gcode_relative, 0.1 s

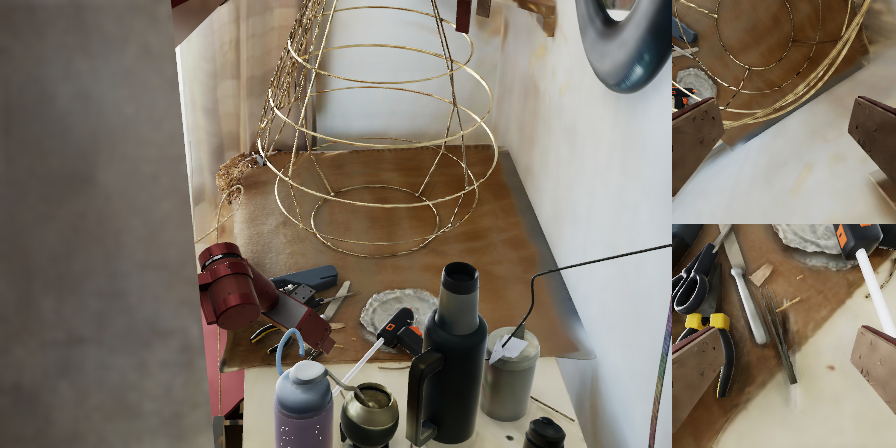R 374 -116 62, 9 57 -82, 99 -15 0, 74. L 378 385 404, -1 -2 -100, -3 100 -2, 74. Camera 1057 -1087 1084, -45 69 -57, 84 54 0

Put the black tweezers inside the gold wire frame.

T1 G91 G1 X-0.4 Y0.9 Z-1.0 A-0.1 B-0.6 C0.8 S74.0
